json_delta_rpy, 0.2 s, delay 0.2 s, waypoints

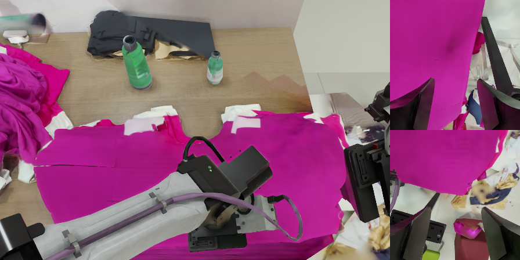R 181 -269 271, 63 16 -76, 31 -95 6, 70. L 177 -16 81, 9 -10 -99, -100 -3 -9, 60. Camera 1 -10 726, 52 -1 -85, -3 -100 -1

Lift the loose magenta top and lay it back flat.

{"right": {"position": {"x": 0.9, "y": 7.2, "z": -3.7}, "rotation": {"roll": 3.7, "pitch": 0.2, "yaw": 1.0}}, "left": {"position": {"x": -11.0, "y": 19.4, "z": -19.0}, "rotation": {"roll": 6.2, "pitch": 2.7, "yaw": -0.3}}}
